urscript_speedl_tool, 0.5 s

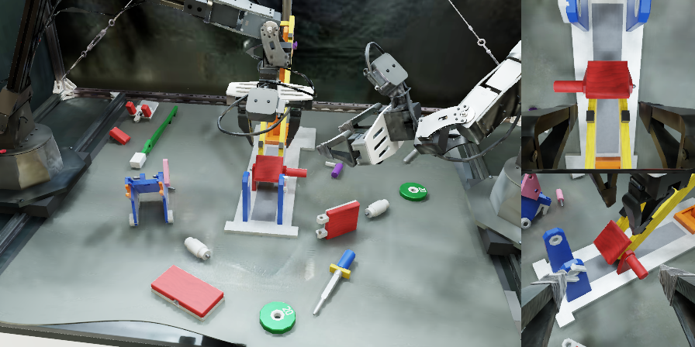R 120 412 710, -74 39 55, 59 -2 81, 66. L 18 476 810, -1 100 0, -99 -1 12, 60. Camera 587, 0 56 83, 100 0 0

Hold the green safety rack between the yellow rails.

speedl(in_tool([0.000, 0.000, 0.000, 0.00, 0.00, 0.00]), a=5) # right
rq_move(0) # right
speedl(in_tool([-0.027, 0.049, -0.087, -0.09, 0.07, -0.44]), a=5) # left
rq_move(53) # left
